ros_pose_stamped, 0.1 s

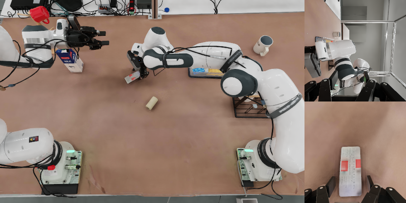R 492 130 16, -16 38 -91, 86 50 6, 70. L 503 248 343, 2 -100 0, 0 0 100, 61. Camera -85 18 1038, 36 1 -93, 0 -100 -2
right_pose: {position: {x: 0.4924, y: 0.1299, z: 0.0160}, orientation: {x: -0.482, y: -0.850, z: -0.129, w: 0.169}}
right_gripper: {position: 0.0696}
left_pose: {position: {x: 0.5028, y: 0.2480, z: 0.3429}, orientation: {x: 0.706, y: 0.007, z: 0.005, w: 0.708}}
left_gripper: {position: 0.0605}

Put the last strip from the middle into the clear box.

right_pose: {position: {x: 0.4896, y: 0.1285, z: 0.0157}, orientation: {x: -0.481, y: -0.851, z: -0.127, w: 0.169}}
right_gripper: {position: 0.0693}
left_pose: {position: {x: 0.5029, y: 0.2480, z: 0.3429}, orientation: {x: 0.707, y: 0.007, z: 0.005, w: 0.707}}
left_gripper: {position: 0.0601}
